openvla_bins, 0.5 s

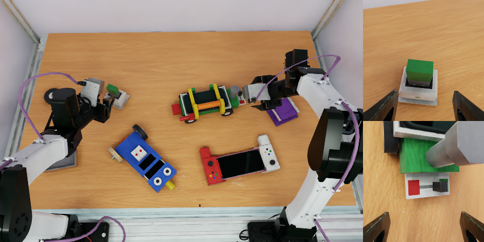R 250 -87 910, -49 9 87, -16 -99 1, 66. L -250 -79 854, 31 -52 79, 94 30 -17, 53. Camera 863, 1 -40 -92

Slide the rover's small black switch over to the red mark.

128 128 128 127 128 127 181 128 130 142 127 128 132 143
